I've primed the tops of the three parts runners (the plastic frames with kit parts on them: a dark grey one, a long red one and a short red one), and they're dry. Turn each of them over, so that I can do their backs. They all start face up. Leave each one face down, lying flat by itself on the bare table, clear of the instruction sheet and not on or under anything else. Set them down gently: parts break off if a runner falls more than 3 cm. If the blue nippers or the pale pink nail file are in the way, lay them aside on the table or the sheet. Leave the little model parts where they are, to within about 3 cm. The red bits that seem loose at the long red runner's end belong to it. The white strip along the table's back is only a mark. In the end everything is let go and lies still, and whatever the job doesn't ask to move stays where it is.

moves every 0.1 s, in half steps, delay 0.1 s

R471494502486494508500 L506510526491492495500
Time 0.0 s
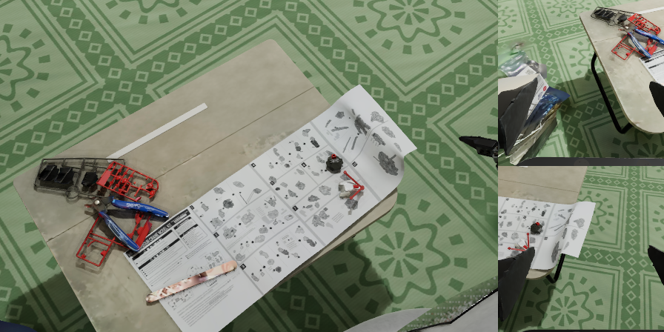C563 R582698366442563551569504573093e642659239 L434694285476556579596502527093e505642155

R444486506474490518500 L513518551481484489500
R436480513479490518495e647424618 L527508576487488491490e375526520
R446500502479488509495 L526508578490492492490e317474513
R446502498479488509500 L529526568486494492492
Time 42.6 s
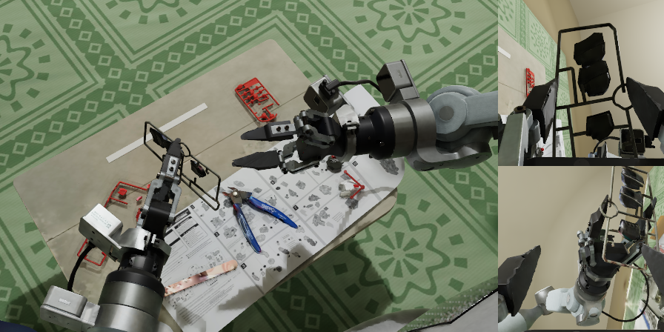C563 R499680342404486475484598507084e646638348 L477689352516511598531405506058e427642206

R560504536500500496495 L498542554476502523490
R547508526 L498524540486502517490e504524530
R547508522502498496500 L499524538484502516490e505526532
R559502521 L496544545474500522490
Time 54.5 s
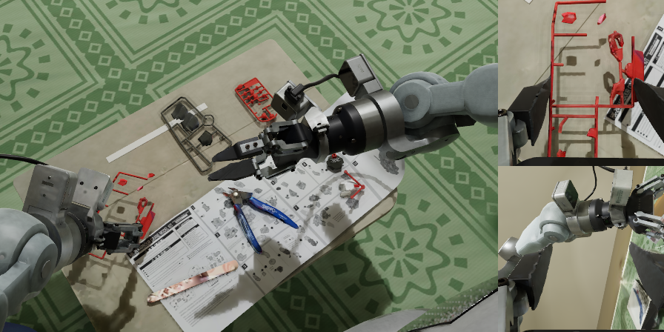C563 R491685337408489461485599507066e637644352 L454725344522583551594496466070e414612235

L530422500513482468490
L530430499513484468490
L530434499513484468490
L530442496511484467490e509510446
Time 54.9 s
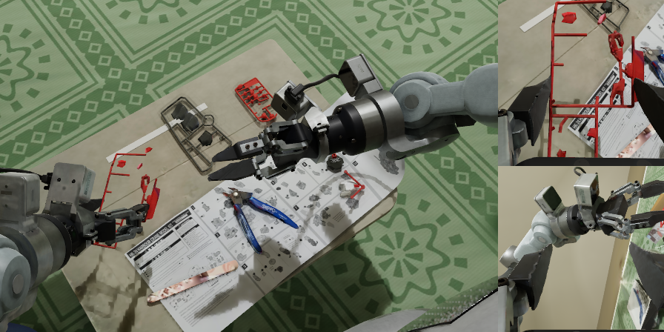C563 R491685337408489461485599507066e637644352 L459711344532571562595476478070e415611223

L530446496511484467490e510512448
L527450497513482468490
L527452497513484468490
L527456497511484467490
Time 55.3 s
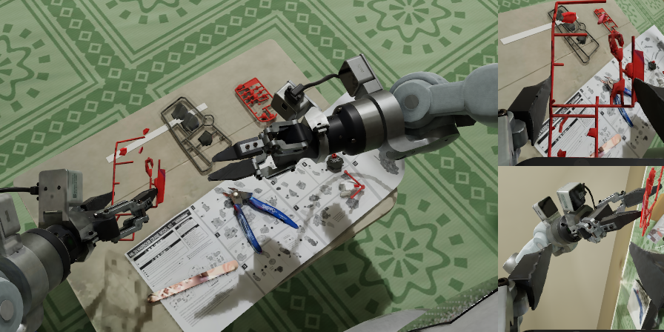C563 R491685337408489461485599507066e637644352 L464700343539557572589456487070e417612213

L523458496511484467490
L523462496512484470490
L520466497512482470490
L522468494511484467490
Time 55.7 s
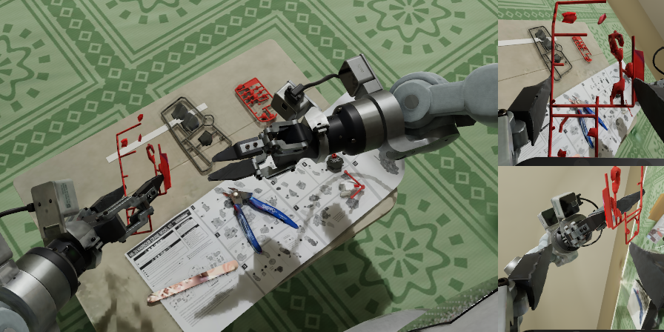C563 R491685337408489461485599507066e637644352 L467692343540540582577437493070e418613208

L520472493511484467490
L516474495511484467490
L516474495508484468490
L515476497510484469490
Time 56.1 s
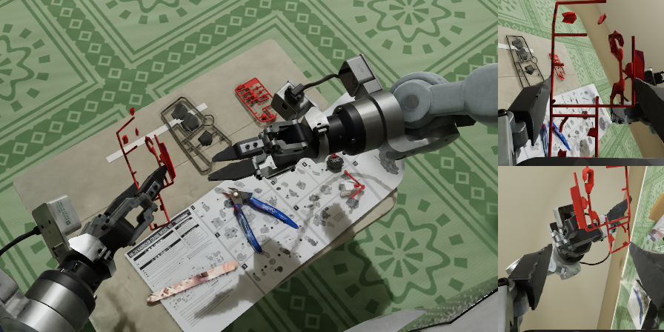C563 R491685337408489461485599507066e637644352 L470687342537524590561421496070e419614207

L518474496513484468490e503526499
L515480497511484467490e504530502
L512478500511484467490
L512478500511484467490
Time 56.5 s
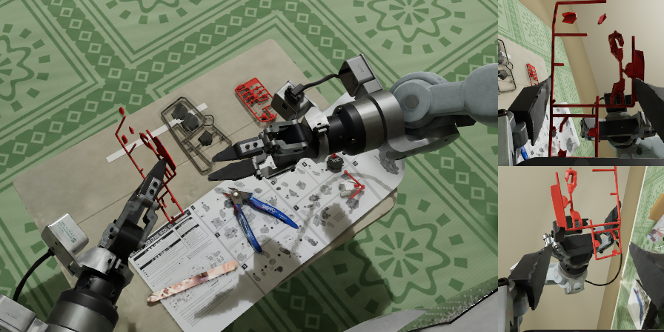C563 R491685337408489461485599507066e637644352 L472682341529508595541409495070e419619207

L510480499511484467490
L508480498513484468490
L505480498512484470490
L504490500505492482490
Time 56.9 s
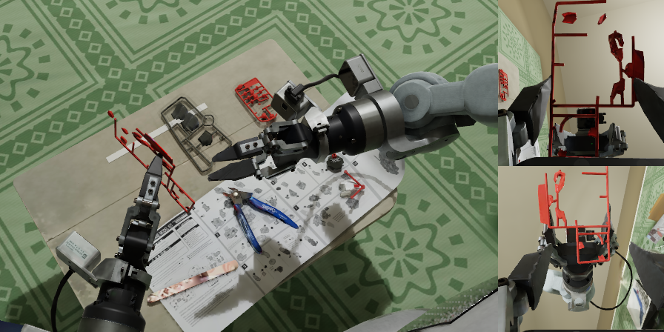C563 R491685337408489461485599507066e637644352 L473679341517494598520402491070e420625211

L504494500
L499494502
L499494502
L499494502
L499494502
hold
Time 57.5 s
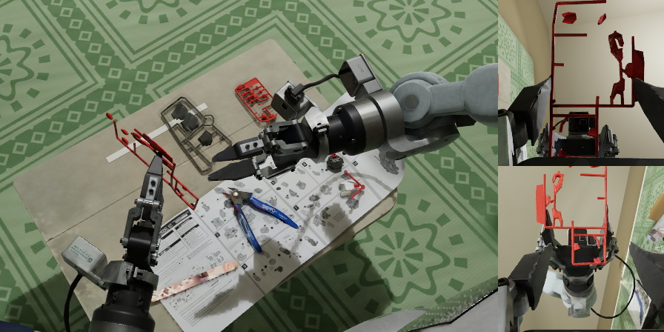C563 R491685337408489461485599507066e637644352 L474678341514492599515402490070e420627212

hold
hold
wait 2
R488498489499500497500
R478498479
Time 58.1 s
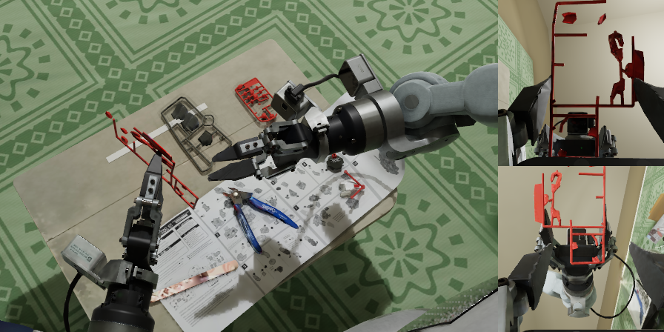C563 R490685337408490462486599507066e636645352 L474678341514492599515402490070e420627211

R476494473498498499500
R482496479
R491498488
R491500491
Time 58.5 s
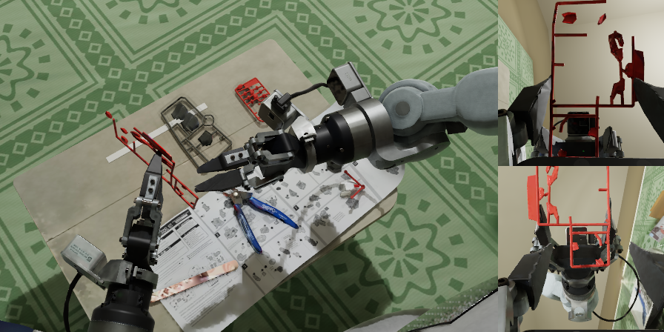C563 R486684333408490461487599506066e635646352 L474678341514492599515402490070e420627211

R491502491
R492502489
R494502490
R494502490
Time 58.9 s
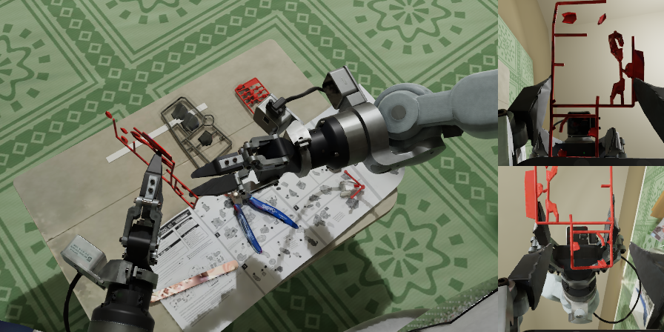C563 R485684331408490461487599506066e634647352 L474678341514492599515402490070e420627211

R494502490
R494502490
R498502495500498500460
R499502497500498500460
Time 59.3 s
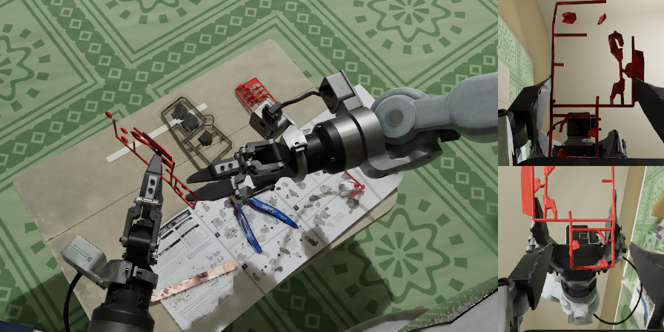C563 R484684330408490461487599506061e633648352 L474678341514492599515402490070e420627211

R499504502501500498460
R500500500500500500462
R500498500500500500462
R500498500500500500462
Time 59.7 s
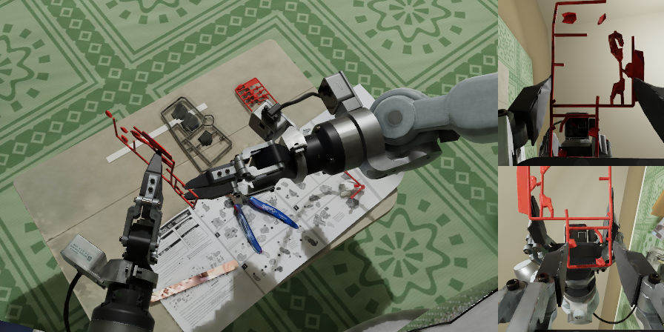C563 R484685329409490461487599506038e633648352 L474678341514492599515402490070e420627211

hold
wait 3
L501502498500500500523
L501502498500500500523
L500502500500500500520
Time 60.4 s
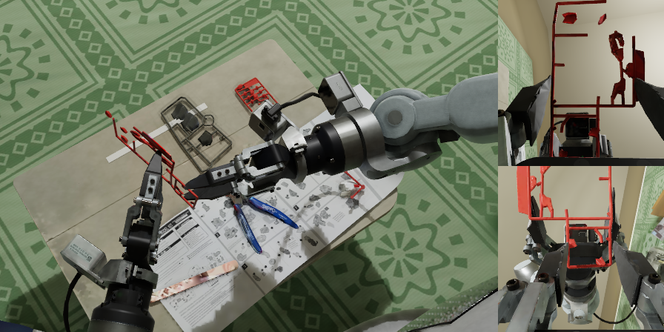C563 R484684329409490461487599506038e633648352 L474678341514492599515402490077e420627211

R501502503 L502498501500500500508
R501502503
R501502503 L503496499
R501502503 L503496499
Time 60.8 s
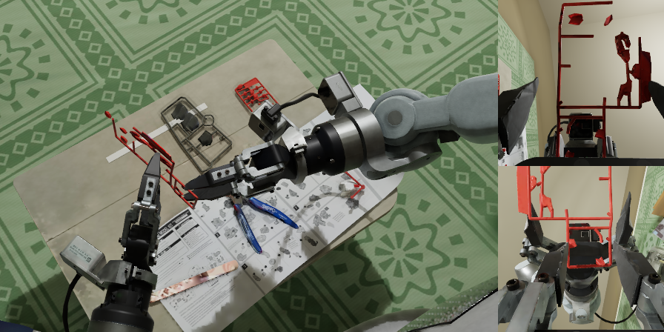C563 R484684329409490461487599506038e633648352 L474678341514493599515402490091e420627211

L503496499
L488496480
L471496461
R488518521515492497490 L476502469499500502500
R478534540530484496490 L491500488499502506500
R468540558531484497490 L495498493499504506500
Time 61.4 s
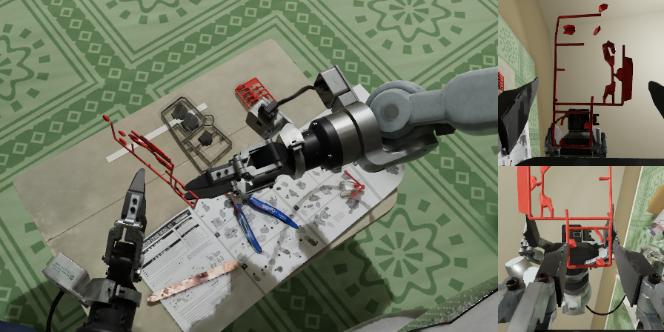C563 R483687331410494456488598512038e630647354 L470678335515493599517402490091e420623207

R469546556530486496490 L491498491499502506500
R478534540521492495490 L495500493
R479532539523490496490 L495498493498502504500
R477544538530484496490 L493498492499504506500
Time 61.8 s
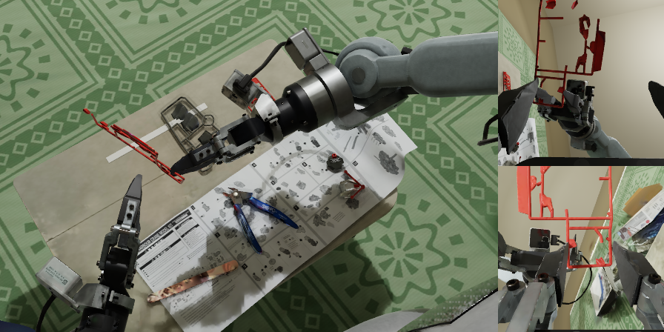C563 R478695342415506448488595530038e620647359 L468679334516495598520402491091e421621205

R471544548534484496490 L489500491499504506500
R474544547534482496490 L489504491499502506500
R477540542532482495490 L489506491499502506495
R479540539533484493490 L490506492499502506495
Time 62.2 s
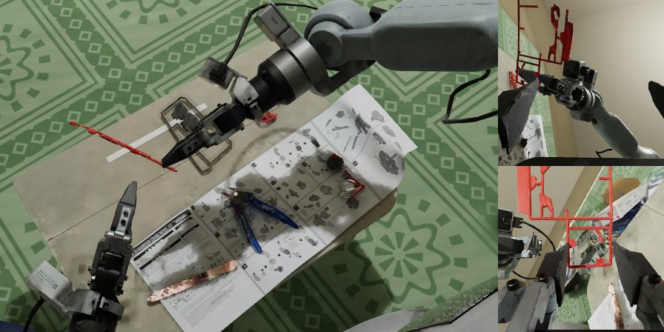C563 R474704351423522440485585550038e607644364 L466679332519497598524403492091e421618202

R481538535532484495490e438468521 L488508493498502508494
R481534531534482496490e439468519 L489508494496504507500
R485536528535482494490 L489510496497504505500
R484530525534482496490 L489510499499502506500
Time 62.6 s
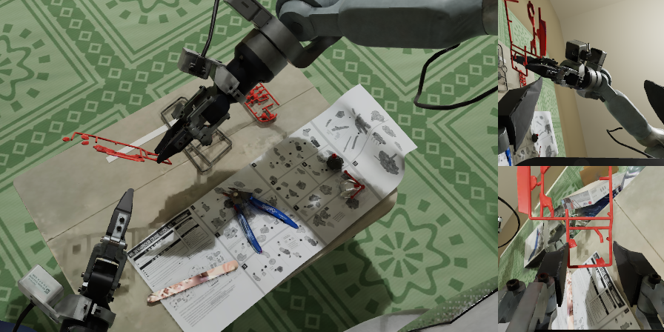C563 R471712358432540438480571568038e595639368 L464681330521500598529404493085e421617201

R486528522534482496490 L491510500498502508500
R485526519534482496490 L494510499498502508500
R486526517534482496490 L493512501499502506500
R486526517532482495490 L493514501499504506500
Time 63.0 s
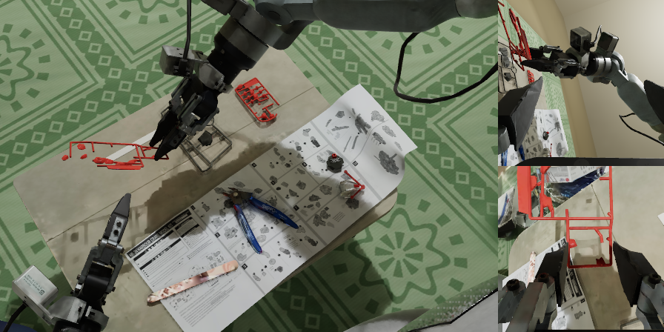C563 R469718364442557442472553580038e586634370 L463684330523502597534406494085e421616200

R489528517532482495490 L495514504499504506495
R489528517534482496490 L495514504499502506495
R489528512534482496490 L497512505498502508495
R488528509533480498490 L497512505498502508500
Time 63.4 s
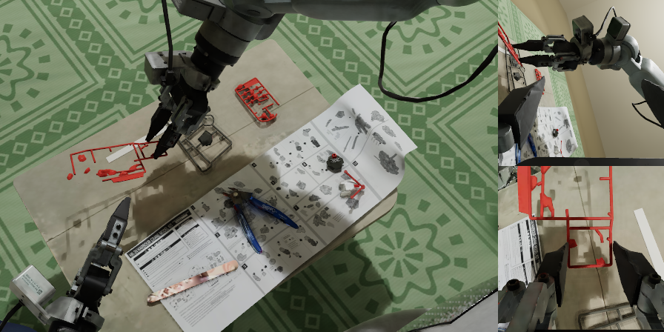C563 R467724370451572452463533587038e579629370 L462687330525505597538408495081e421617201

R488530505531480497490 L496510507499504506500
R491530504532480495490 L498512508499504506500
R492530502534480496490e481498497 L498512508499502506500
R493528501531480497490e484502496 L499510506499502506500
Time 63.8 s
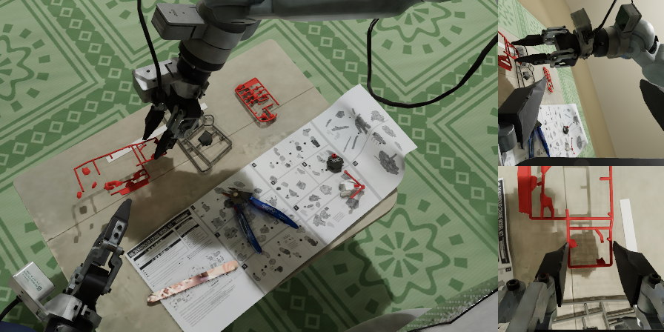C563 R466730374459585466452512587038e574626370 L461690331527508596542410495079e421617202

R493518492517488498490 L499506506
R495518488505496498490 L499506506500502504500
R497518496 L502506505e502508496
R499522497 L500504504498502504500e503508495
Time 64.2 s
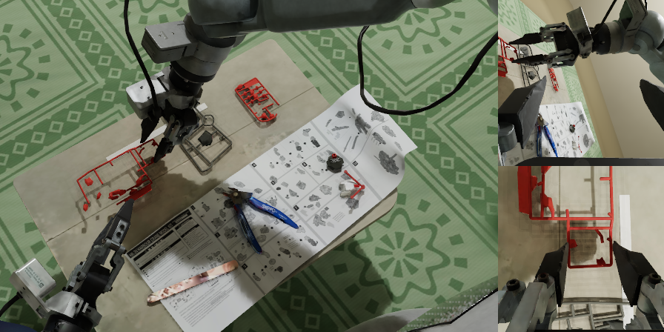C563 R465733375462588473447503585038e572626370 L461692332528509596546411496079e421618203

R497520496 L501504503
R497516496 L500502504501502503494
R498514495 L501504503501502503494
R500516496 L501504503
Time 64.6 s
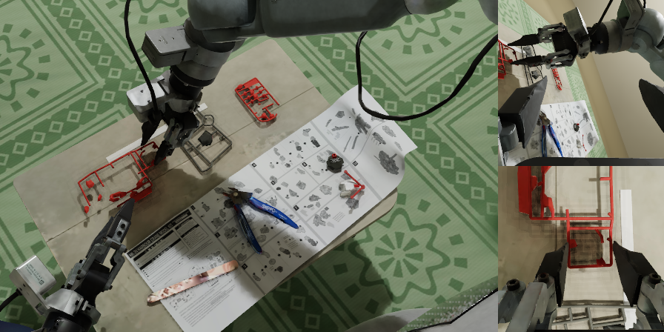C563 R464736375462589473447503585038e571628369 L461693333528511595548412496077e421619203

R499516493e498520495 L500504504499500502500
R499514493e501520494 L503502504
R498508492 L503498504
R499504497 L503496504
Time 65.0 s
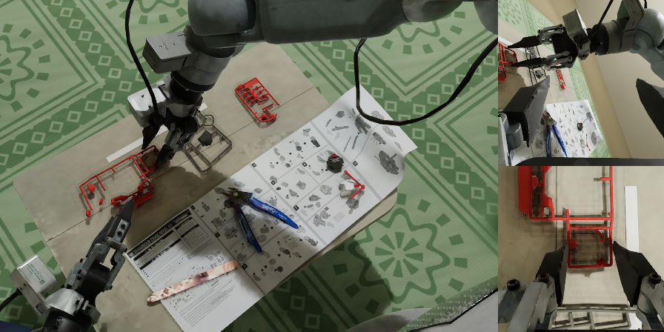C563 R464738375462589473447503585038e571630368 L461694333528512595549413497074e421619203

R499502497 L504496502
R500502496 L502496501
R500502496 L502496501
R500502496 L504496502
R500502496 L504496502
R500502496 L502496501
R500502496 L502496501
R499502497 L504496502
L504496502
L502496501
L502496501
R498502499500500500518 L504496502
R498502499500500500518 L504496502
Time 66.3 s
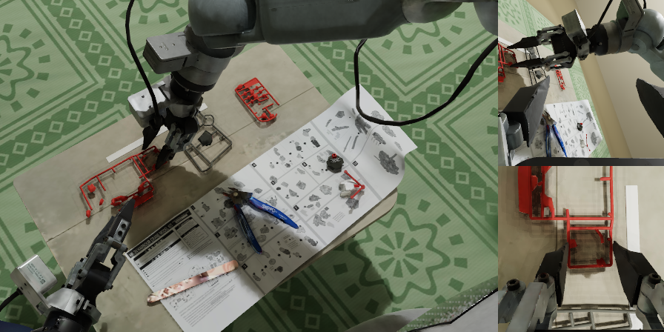C563 R465738375462589473447503585039e571630368 L461694333528512595549413496074e421619203

R499500497500500500515 L502496501
R499500497500498500506 L502496501
L504496502
L504496502
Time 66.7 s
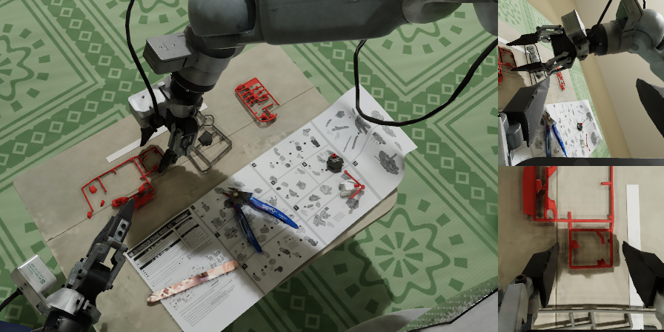C563 R465738375463589473446503584055e571630368 L461694333528512595549413496074e421619203

L502496501
L502496501
R500476500 L502496501
R500450500 L502496501
R510434510 L502496501
R523436517 L502496501
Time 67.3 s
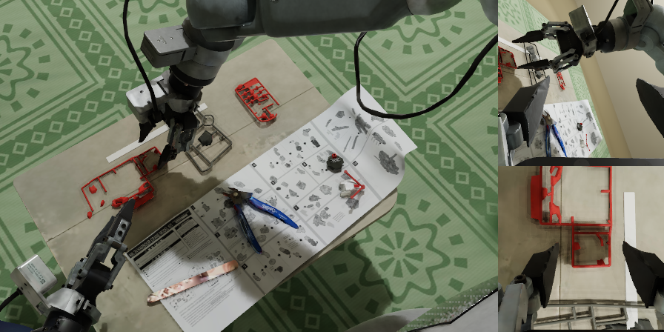C563 R465732375463589472446503584055e573627369 L461694333528512595549413496074e421619203

R542450528499502502507e556480515 L501496503
R552458531499502502507e561486513
R557464534500502500505
R536474522
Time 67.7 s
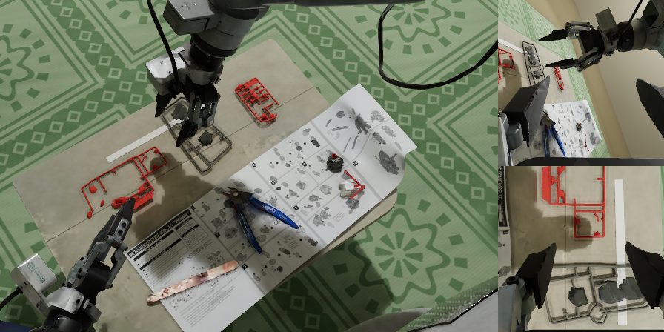C563 R474723380462588472446504584060e583623372 L461693333528512595549413496074e421619203

R536478522
R550478525
R562476541
R540482527
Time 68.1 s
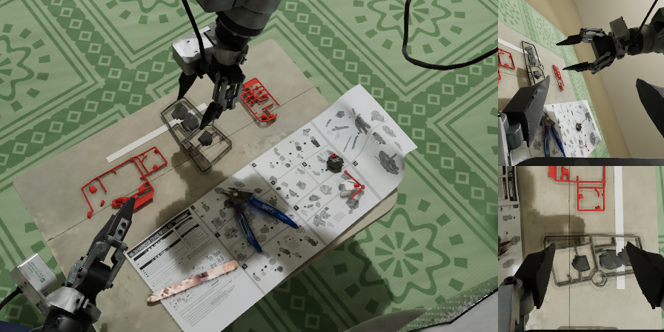C563 R483719385463589472446504584061e591620373 L461693333528511595549413496074e421619203

R539484524500500500506e538502498
R552482526499498502506e545502497
R558482536499502502505
R559484535500502500505
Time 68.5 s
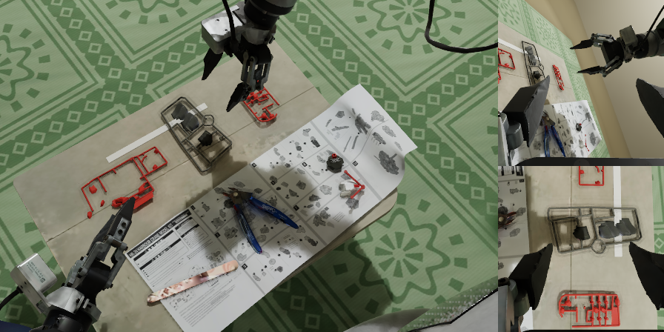C563 R493716391462588472446504584066e599618373 L461693333528512595549413496074e421619203

R549482531
R544488529
R529492518
R524492518
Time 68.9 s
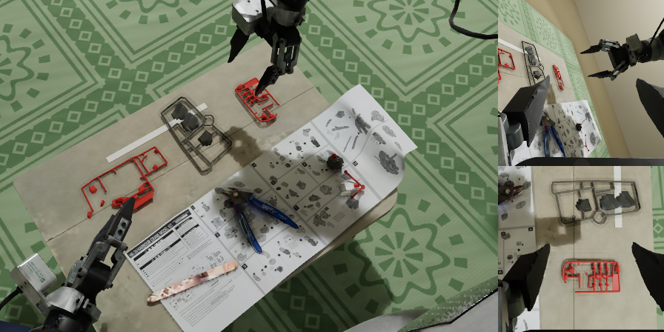C563 R502713396462588472446504584070e606616373 L461693333528512595549413496074e421619203

R524492515
R524494518e518506496
R519496515e514508496
R513496509
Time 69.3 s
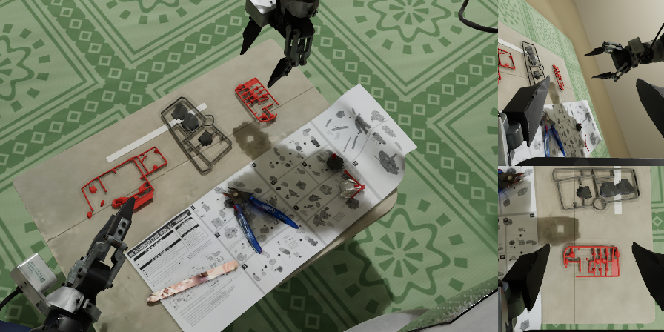C563 R507712399463589473446503584070e609616372 L461693333528512595549413496074e421619203

R512498507
R511498509
R510496508
R511496509
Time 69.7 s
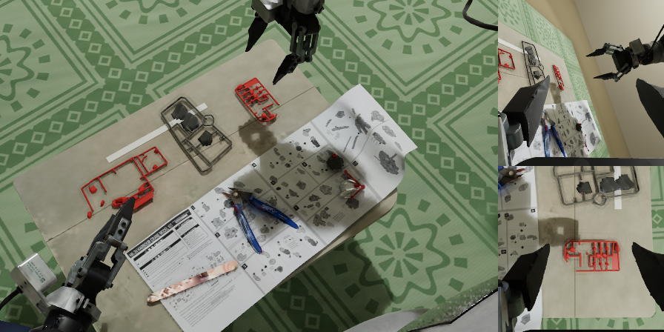C563 R509712400462588472446504584070e610616372 L461693333528512595548413496074e421619203

R511496509
R507496508
R502496505
R501496503
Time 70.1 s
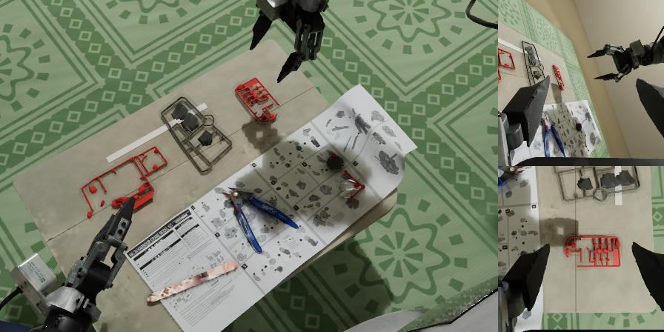C563 R510712401462588472446504584070e611616372 L461693333528512595548413496074e421619203

R501498503
R501498503
R501498503
R501496503
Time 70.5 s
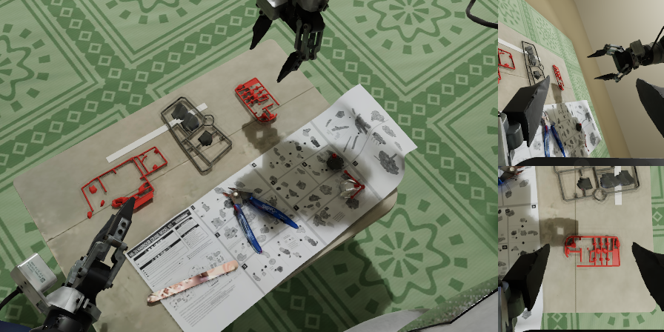C563 R510712401462588472446504584070e611616372 L461693333528512595548413496074e421619203

R501498503
hold
hold
hold
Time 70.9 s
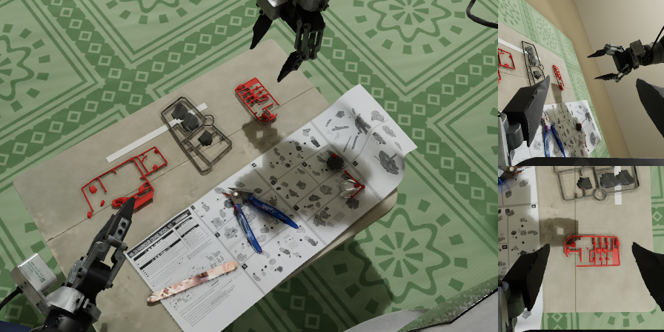C563 R510712401462588472446504584070e611616372 L461693333528512595548413496074e421619203

hold
hold
hold
hold
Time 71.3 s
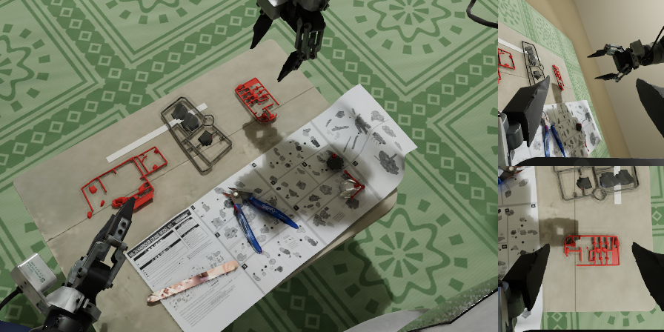C563 R510712401462588472447504584070e611616372 L461693333528512595548413496074e421619203

hold
hold
hold
hold
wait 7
done
